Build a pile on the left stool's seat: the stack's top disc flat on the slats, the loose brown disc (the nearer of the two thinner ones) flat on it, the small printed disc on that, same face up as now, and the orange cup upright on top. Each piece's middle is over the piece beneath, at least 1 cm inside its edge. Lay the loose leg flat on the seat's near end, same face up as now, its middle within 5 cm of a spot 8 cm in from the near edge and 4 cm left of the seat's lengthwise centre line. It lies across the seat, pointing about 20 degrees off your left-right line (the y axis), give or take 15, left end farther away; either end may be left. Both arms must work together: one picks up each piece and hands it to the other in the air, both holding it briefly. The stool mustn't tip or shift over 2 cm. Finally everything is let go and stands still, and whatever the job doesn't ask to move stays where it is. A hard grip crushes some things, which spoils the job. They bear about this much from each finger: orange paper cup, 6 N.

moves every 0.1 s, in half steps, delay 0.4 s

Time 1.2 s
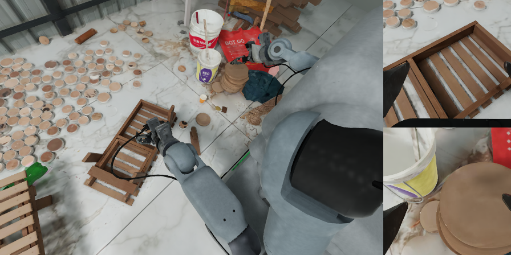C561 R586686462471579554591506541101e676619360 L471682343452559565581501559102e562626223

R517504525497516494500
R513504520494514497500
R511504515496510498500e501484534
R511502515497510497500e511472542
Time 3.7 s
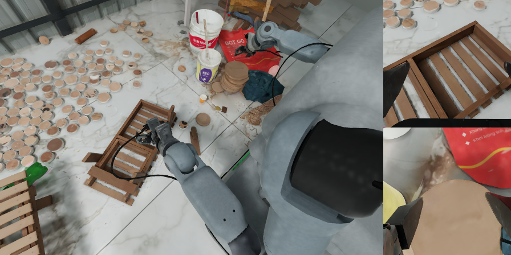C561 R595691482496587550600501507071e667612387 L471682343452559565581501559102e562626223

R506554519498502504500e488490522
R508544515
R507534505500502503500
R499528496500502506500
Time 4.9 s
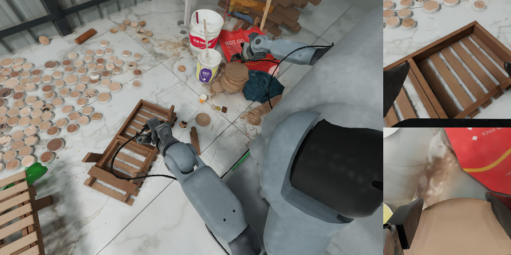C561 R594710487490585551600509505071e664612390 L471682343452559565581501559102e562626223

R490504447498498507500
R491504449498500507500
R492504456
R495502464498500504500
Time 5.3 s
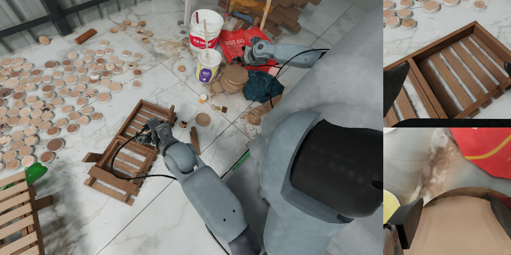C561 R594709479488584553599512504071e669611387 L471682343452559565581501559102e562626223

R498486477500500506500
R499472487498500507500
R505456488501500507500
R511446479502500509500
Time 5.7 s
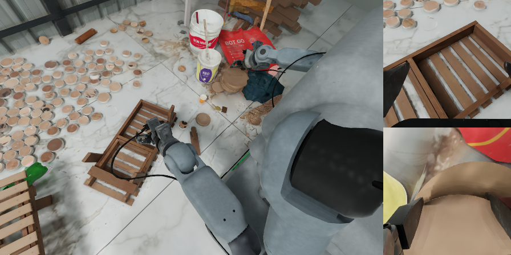C561 R592708472485583553599516503071e673610383 L471682343452559565581501559102e562626223

R513454464502502514500
R513460461503504521500e553468455
R513470458504504529500e553472442
R515474463505506536500
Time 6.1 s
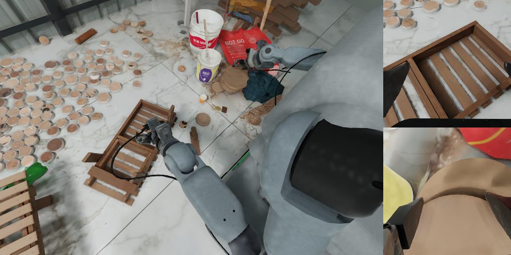C561 R594703468481583553598521502071e679607381 L471682343452559565581501559102e562626223

R519482461504508537468
R520486463504508534468
R520490463504508534478
R519492464505508536494
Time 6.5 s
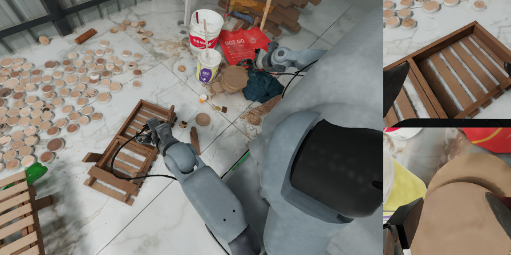C561 R596695461468576556592538500071e689600372 L471682343452559565581501559102e562626223

R526500466504508534500
R529504466504508534500
R527506467504510534500
R527512467504510534500
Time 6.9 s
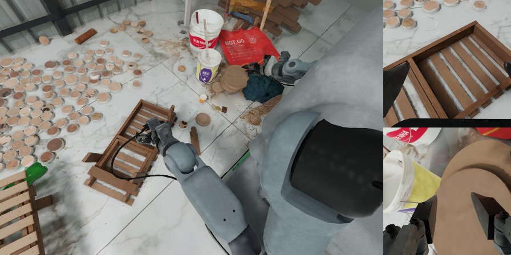C561 R599691453450561562576565498039e695598357 L471682343452559565581501559102e562626223

R526516469504510534500
R526524466504508534500
R522528464504508534500
R524532464501508534500
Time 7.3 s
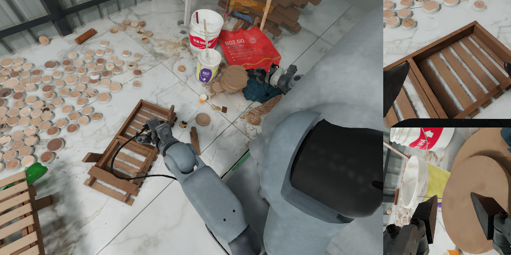C561 R603690447440543567556583497039e694601344 L471682343452559565581501559102e562626223

R523534466501508534500
R523534471503508530500e450550478
R517528480502506520500
R513524485501506516500
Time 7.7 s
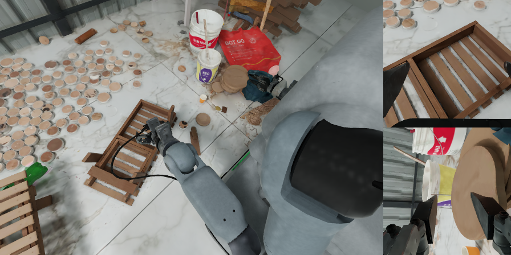C561 R606693441435526571535594498039e689607336 L471682343452559565581501559102e562626223

R511518488502504514500
R507520483501502513500
R508516488499502511500
R506514489499502511500
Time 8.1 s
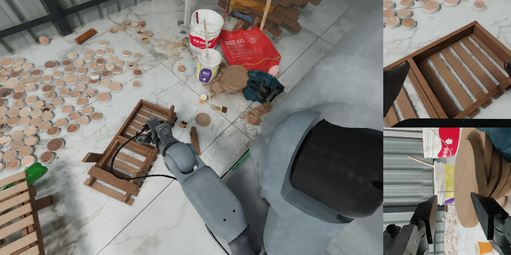C561 R610698435434510575514599499039e681616332 L471682343452559565581501559102e562626223

R503510492500502506500
R503510492500502506500
R503508492502502509500
R503512492500502508500
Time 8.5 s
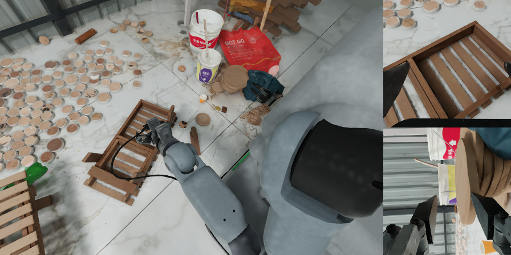C561 R611701433435505576506600499039e676620332 L471682343452559565581501559102e562626223

R502508493
hold
hold
hold
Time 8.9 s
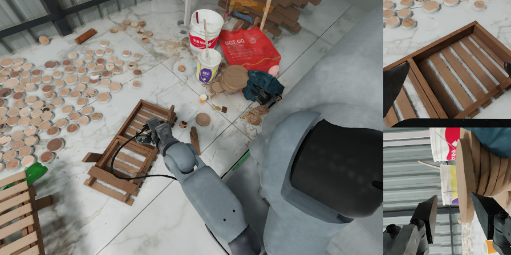C561 R612702432436501577501600500039e673622333 L471682343452559565581501559102e562626223

R492504500
R483510502
R468518510
R460524515
R459520521
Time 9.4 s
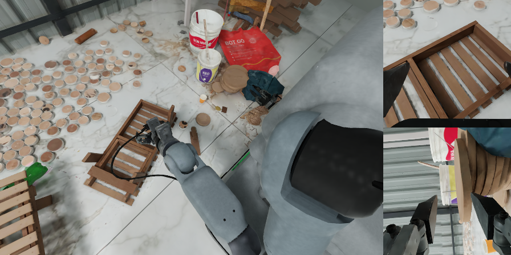C561 R612703431436500577500600500039e672623333 L471682343452559565581501559102e562626223

R468514524
R478508523
R481506520
R488504511501500499461
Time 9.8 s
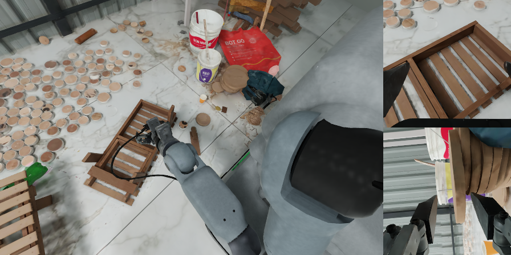C561 R605706433436500577500600500039e668626336 L471682343452559565581501559102e562626223

R494502505501500499461
R499502501500500500474
R499500501500500500488e505498509
R499492499500500500488e514492504
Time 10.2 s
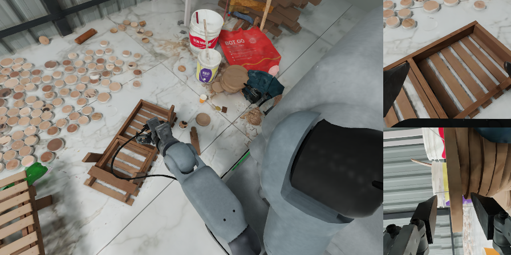C561 R601708438436500577500600500033e664629339 L471682343452559565581501559102e562626223

R499484499500498500488
R500462497
R501446499
R503446500
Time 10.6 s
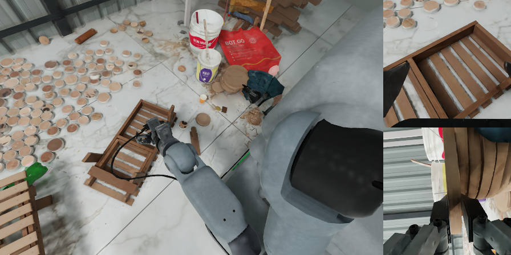C561 R601708438436500577500600500013e664629339 L471682343452559565581501559102e562626223

R499458501
R498476504
R498486504
R501492504
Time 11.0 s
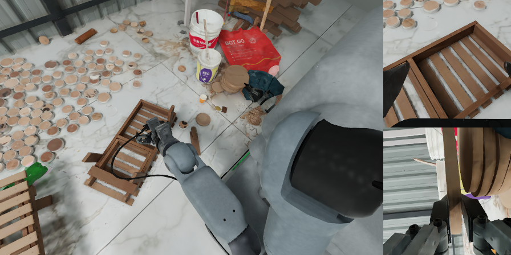C561 R601702437436501577500600499013e670625337 L471682343452559565581501559102e562626223

R501494504
R500494506
R501494504
R501494504
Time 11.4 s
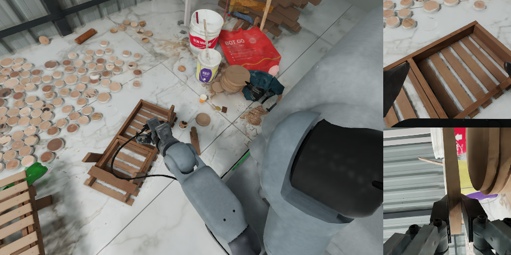C561 R601699436435501576500600499013e672623335 L471682343452559565581501559102e562626223

R500496503
hold
hold
hold
R490496495 L500498500503500497460
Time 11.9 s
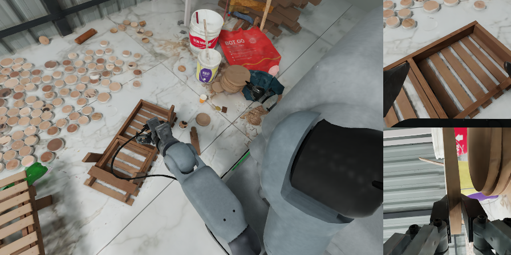C561 R601698437436500576500600499013e673623335 L471682343452559565581501559102e562626223

R482494489501496499490 L500496500506498495460
R466490474500492500490 L499494501512496492460
R454490464499488499490 L501492504518494487466e487492482
R444484459500486500490 L500494500518492484478e481490479
R441482459499486501490 L499494499516494485489
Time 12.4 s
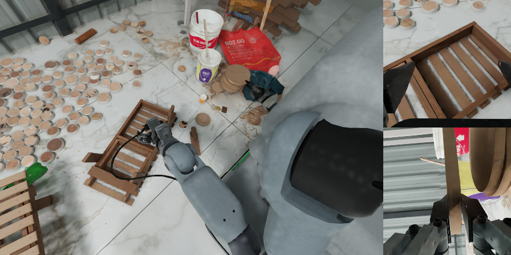C561 R600697437435500576500600500013e673623335 L471681343453559566581499559082e562625222

R440482460499486501490 L500494500518494484500
R438482459500486500490 L499492499519494485500
R440482460500486500490 L500492500519494485500e494492487
R440482460500486500490 L499494499519492483500e487492482
